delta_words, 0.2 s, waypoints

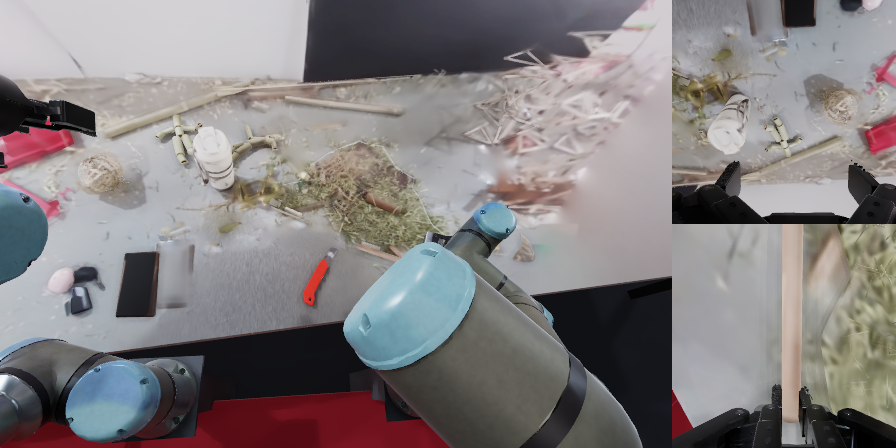R 374 838 284, 1 100 0, 30 0 95, 15. L -375 433 356, -3 87 49, -100 -1 -6, 88. Camera 858, 10 89 44, 99 -11 0

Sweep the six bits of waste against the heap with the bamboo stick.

R left 3 up 3 near 8 ccw 1 close 15
